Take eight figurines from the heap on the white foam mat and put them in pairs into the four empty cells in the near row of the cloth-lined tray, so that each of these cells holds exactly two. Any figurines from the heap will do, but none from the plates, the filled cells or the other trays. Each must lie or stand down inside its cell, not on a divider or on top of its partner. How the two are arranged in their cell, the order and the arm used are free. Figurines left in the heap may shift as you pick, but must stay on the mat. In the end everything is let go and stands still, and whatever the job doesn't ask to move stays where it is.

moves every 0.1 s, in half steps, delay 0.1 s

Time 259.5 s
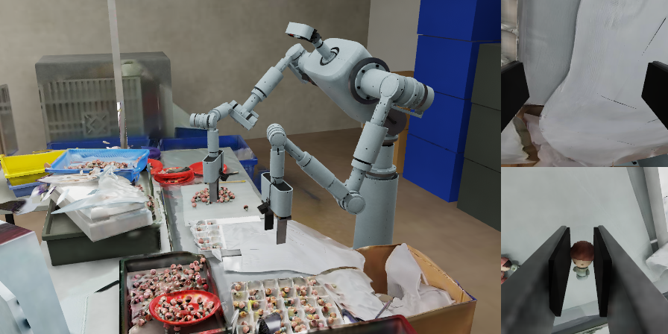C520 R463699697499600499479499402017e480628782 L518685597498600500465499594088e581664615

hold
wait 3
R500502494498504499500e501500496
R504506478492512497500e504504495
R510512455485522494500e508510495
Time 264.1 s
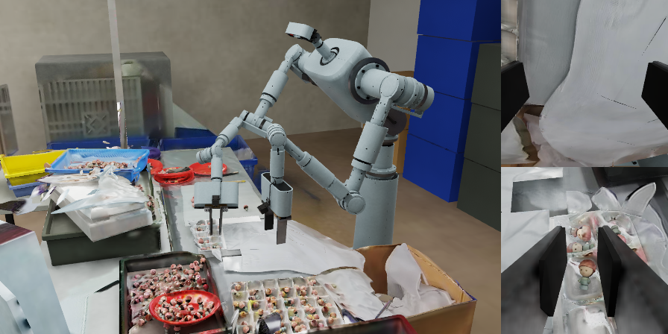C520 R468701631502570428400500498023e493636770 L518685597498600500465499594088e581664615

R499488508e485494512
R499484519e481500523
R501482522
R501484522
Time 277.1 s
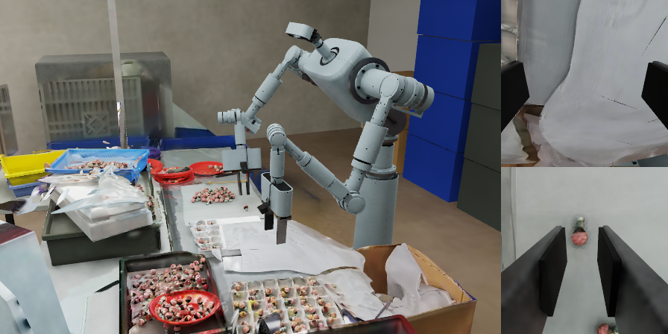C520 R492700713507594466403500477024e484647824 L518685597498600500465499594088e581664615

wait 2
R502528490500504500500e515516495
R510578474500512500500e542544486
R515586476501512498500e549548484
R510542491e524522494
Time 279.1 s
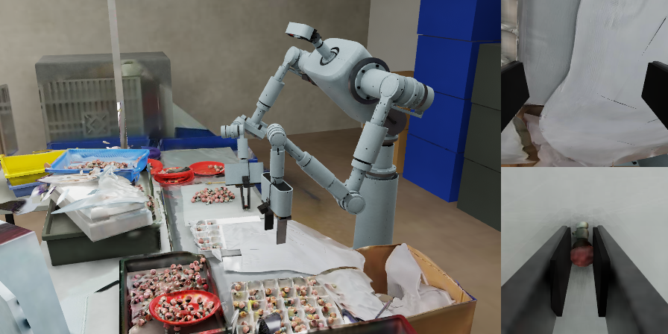C520 R494713710506594466401500484016e491654822 L518685597498600500465499594088e581664615

R499472497e516514491
R499472497e521520489
R497472490
R493476489
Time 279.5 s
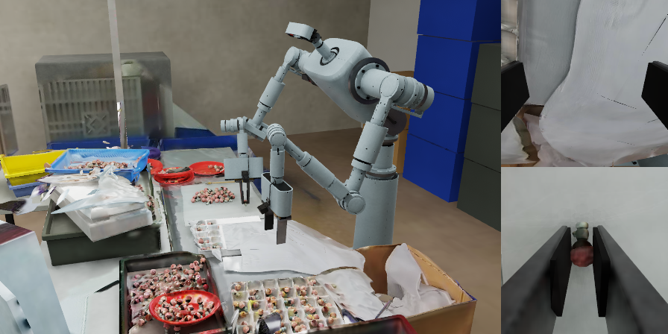C520 R493707709505594466401500484016e492655820 L518685597498600500465499594088e581664615

R492476486
R494476487e505504481
R494476487e508504479
R497484490
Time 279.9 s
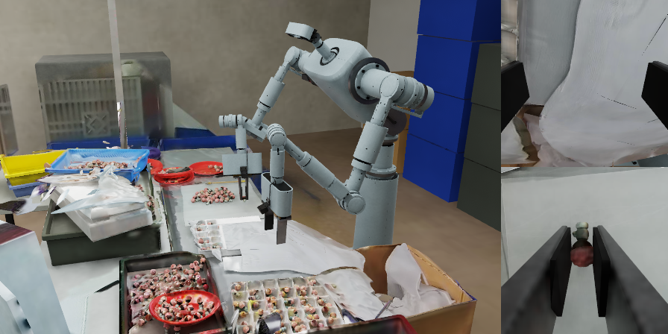C520 R492702707505594466401500484016e492654816 L518685597498600500465499594088e581664615

R499496497
hold
hold
R495500492e500498496
R481500470496498499500e494494481
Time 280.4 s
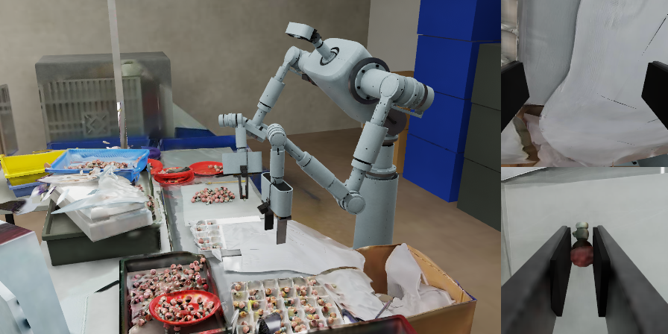C520 R492701706506594466401500484016e492654814 L518685597498600500465499594088e581664615

R466500443492498499500e491488467
R450500422490498498500e488480451
R443494406489496496500e485474437
R436490395487498495500e486466429
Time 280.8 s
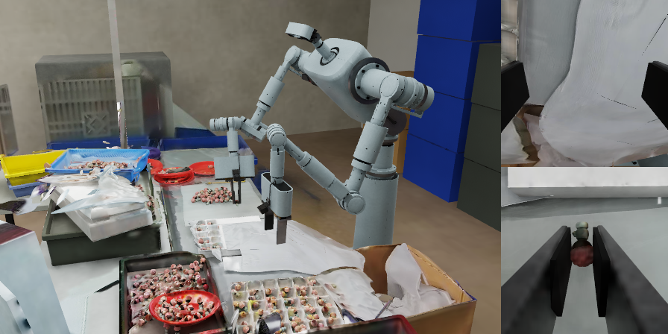C520 R483702692508592461402501482016e490651806 L518685597498600500465499594088e581664615

R436486391484498496500e487462425
R438486396484498498500e491460426
R446484403485500499500e492458429
R457484414488500498500e495458434
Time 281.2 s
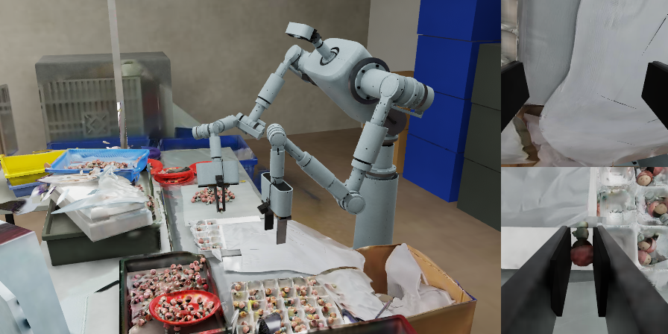C520 R470699669510586450402500480016e487643791 L518685597498600500465499594088e581664615

R467484428490500498500e497462444
R476490450492500499500e499472461
R488494470e500484477
R495498490e499494491
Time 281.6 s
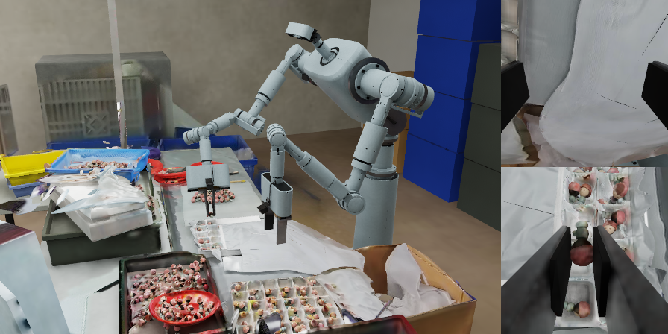C520 R463697656511582444402500480016e487636781 L518685597498600500465499594088e581664615

hold
hold
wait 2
R507512486496500499500e501498498
R517538459489500496500e500492487
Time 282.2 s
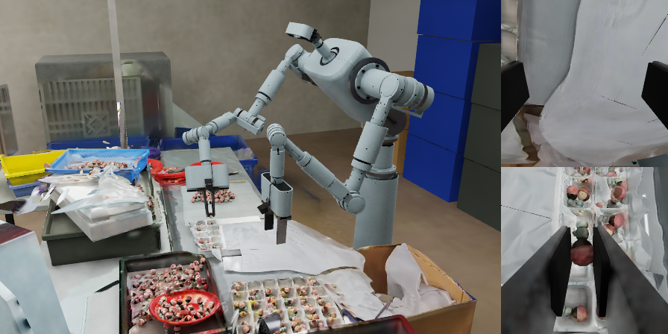C520 R463697654511581442402500480016e487635779 L518685597498600500465499594088e581664615

R514556450486502497500e501488481
R503548469492504499500e502490484
R499522491e500496494
R501504498
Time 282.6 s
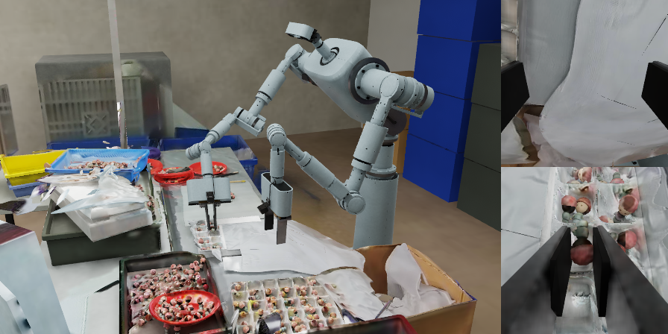C520 R464706647511577437402500482016e487634777 L518685597498600500465499594088e581664615

hold
hold
hold
R500500500500500500514
R500500500500500500508
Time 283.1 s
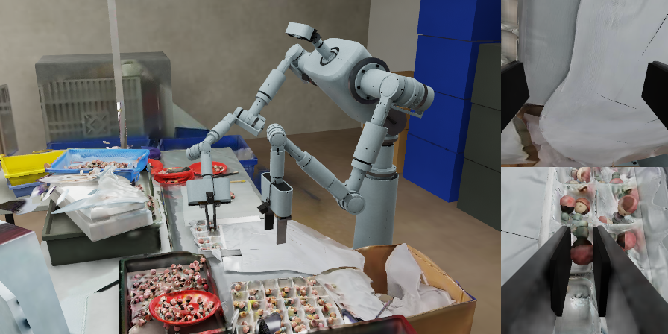C520 R464706647511577437402500482020e487634777 L518685597498600500465499594088e581664615

hold
hold
hold
hold
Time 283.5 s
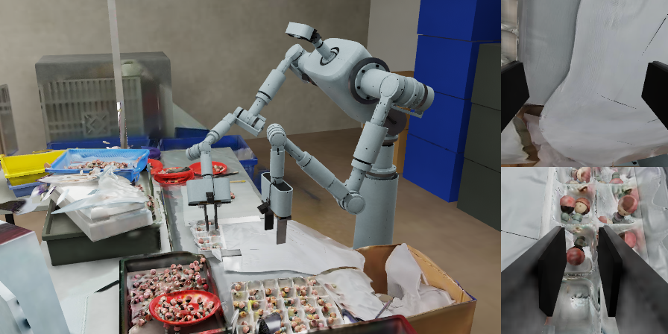C520 R464706647511577437402500482024e487633777 L518685597498600500465499594088e581664615

hold
R499488502
R501476503
R499472502
R497486503
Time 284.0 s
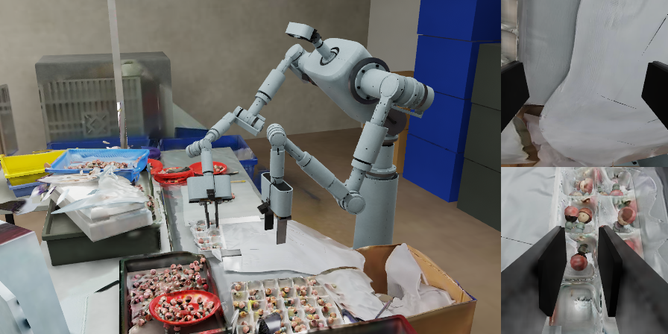C520 R465702646512576436402500482024e486633778 L518685597498600500465499594088e581664615

R498488510
R499484519
R496484522
R497482520
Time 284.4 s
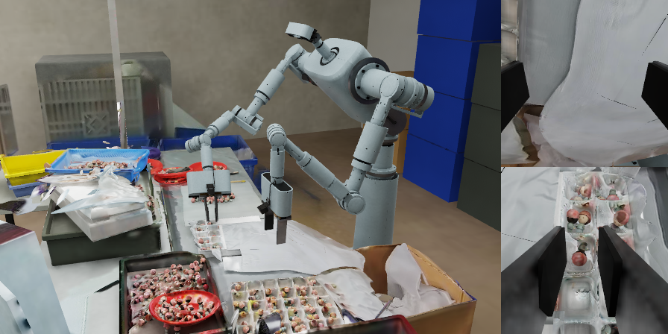C520 R464698648511576436402499482024e484633781 L518685597498600500465499594088e581664615

R497484520
R497484520
R499484521
R499482521e499512521
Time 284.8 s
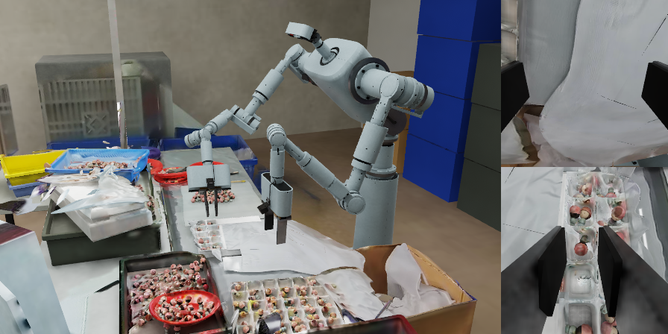C520 R464694653511576436402499482024e482634786 L518685597498600500465499594088e581664615

R496482522e501514520
R498484518
R498492510
hold
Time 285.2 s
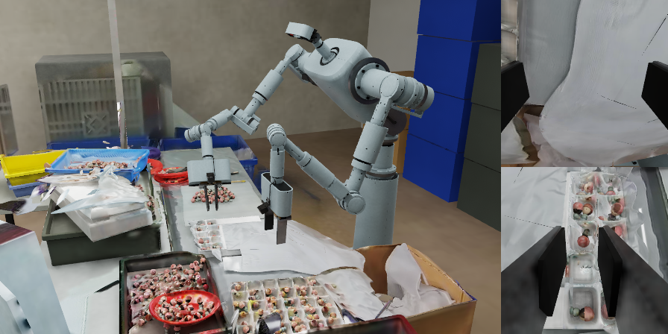C520 R464690657511576436402499481024e482636790 L518685597498600500465499594088e581664615

hold
hold
R500502511502496501500e498502506
R501510537504488506500e494502521
R502518571508476512500e486504544
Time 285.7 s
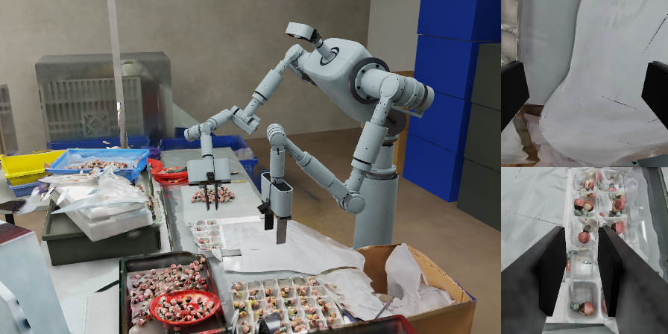C520 R464691660512577438403497477024e481636793 L518685597498600500465499594088e581664615

R505526606514466514500e482504560
R509528631517458517500e481504574
R515528650517452517500e481500585
R520526665518446515500e483498592
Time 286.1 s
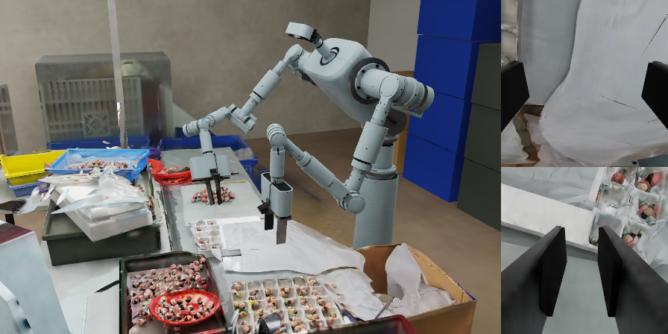C520 R467696684519585451413491451024e478636805 L518685597498600500465499594088e581664615

R523522675519444513500e485492593
R526512667518448509500e488488589
R525506656517452506500e492488580
R523502634514458503500e496488569
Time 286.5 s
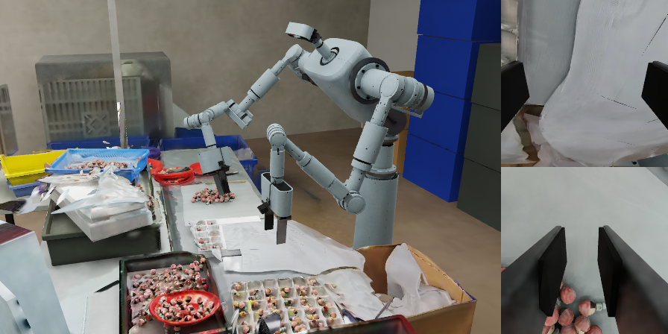C520 R473700720527592473442494419024e475635823 L518685597498600500465499594088e581664615

R518498601510468502500e497490550
R512498560506482500500e500492530
R505500521503494499500e500498511
hold
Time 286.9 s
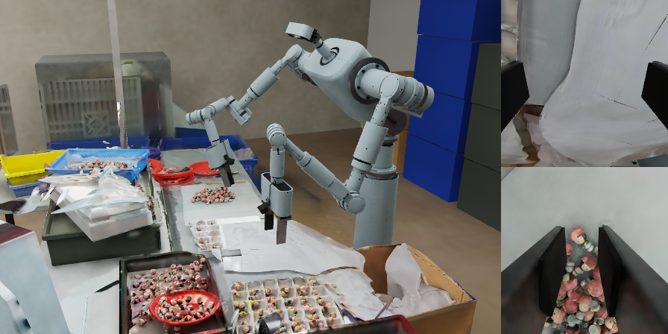C520 R477700738531594486459500409024e474633833 L518685597498600500465499594088e581664615

hold
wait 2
R508528495500506500500e512518502
R526578488500518500500e533546508
R533586493500520500500e539550510
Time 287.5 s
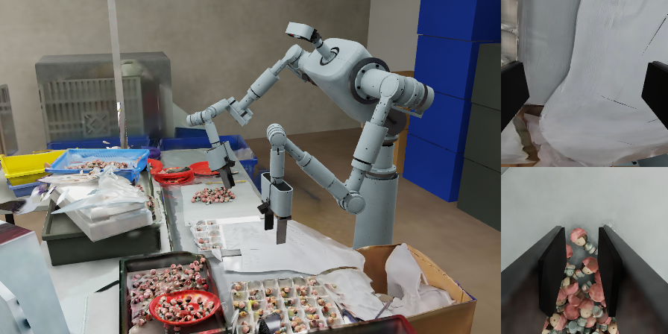C520 R478705738530594484456499410024e476635834 L518685597498600500465499594088e581664615

R522544499501508498500e521526506
R506508500
hold
hold
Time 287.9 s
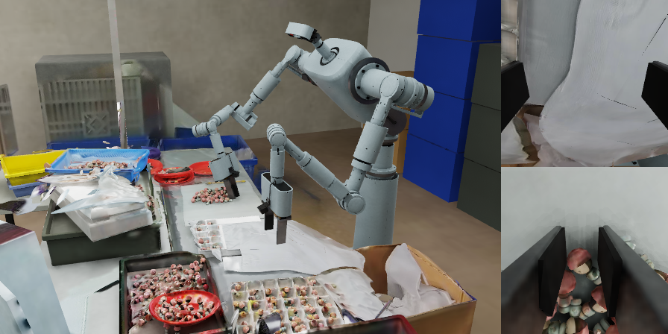C520 R482714737530594483450500413024e480641834 L518685597498600500465499594088e581664615

hold
R500500500500500500495
R500500500500500500495
R500500500500500500495
R500500500500500500495
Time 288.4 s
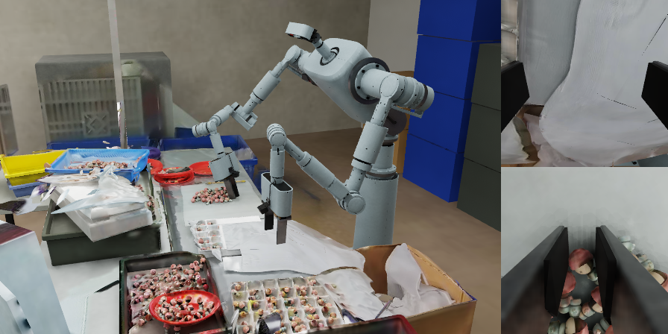C520 R482714737530594483450500413019e480641834 L518685597498600500465499594088e581664615

R500500500500500500495
R500500500500500500495
R500500500500500500495
R500500500500500500507
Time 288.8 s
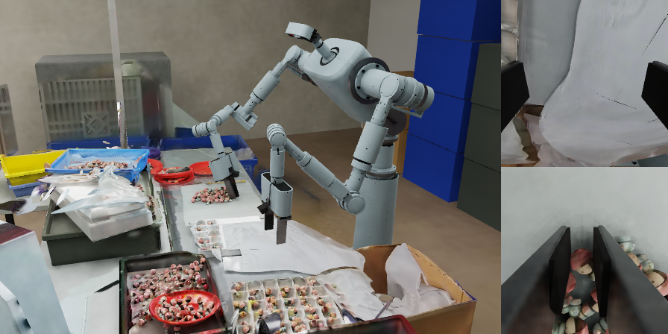C520 R482714737530594483450500413016e480641834 L518685597498600500465499594088e581664615

R500488500
R500476500
R499472497e508512495
R499472497e512516492
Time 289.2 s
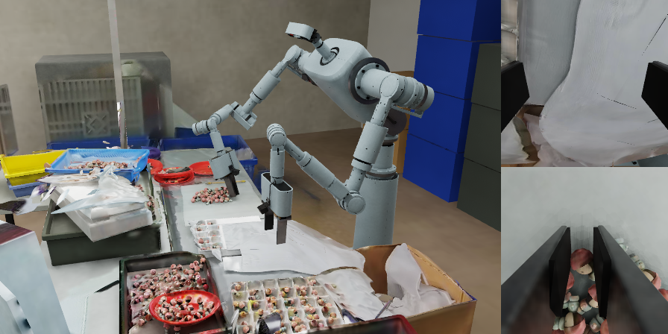C520 R481710737530594483451500413016e480641834 L518685597498600500465499594088e581664615

R500484496
R499486491
R499480487
R499476485
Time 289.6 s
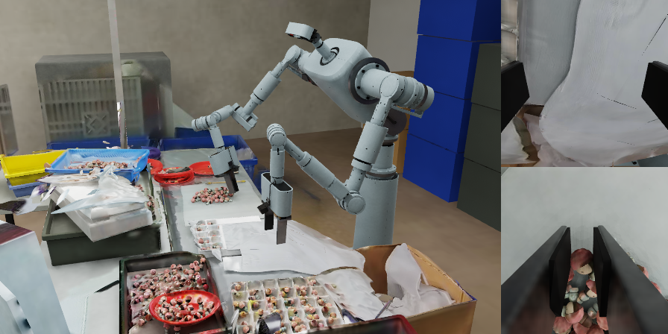C520 R481706736530594483451500413016e481642832 L518685597498600500465499594088e581664615

R499476485e502506482
R497476486e504508482
R499476485
R499476487
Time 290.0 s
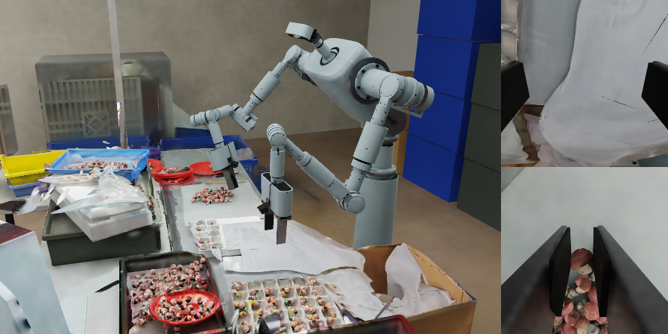C520 R481701733530594483450500413016e480642829 L518685597498600500465499594088e581664615

R499476485
R497476484
R497476484
R499476487
